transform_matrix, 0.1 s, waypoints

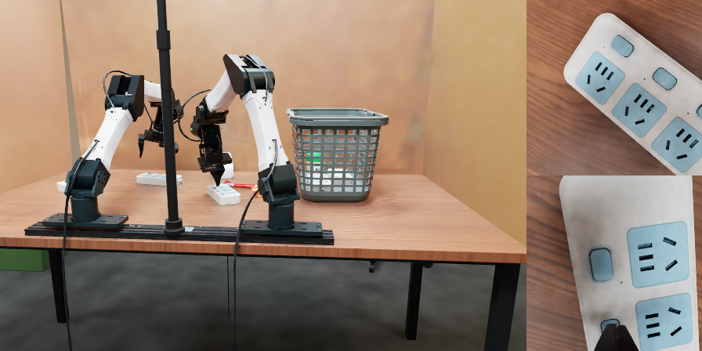R 338 -24 54, 24 -5 -97, 36 -92 14, 0. L 513 246 105, 19 35 -92, 40 -88 -25, 97. Camera -954 -287 381, 97 8 -22, 9 -100 0
right matrix: 0.899 0.363 0.243 0.338 0.385 -0.922 -0.047 -0.024 0.207 0.136 -0.969 0.054; gripper: 0.000
left matrix: 0.897 0.401 0.187 0.513 0.321 -0.881 0.347 0.246 0.304 -0.251 -0.919 0.105; gripper: 0.097

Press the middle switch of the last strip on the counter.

right matrix: 0.897 0.365 0.248 0.338 0.388 -0.921 -0.047 -0.025 0.211 0.138 -0.968 0.054
left matrix: 0.865 0.427 0.261 0.514 0.329 -0.878 0.347 0.246 0.378 -0.214 -0.901 0.145
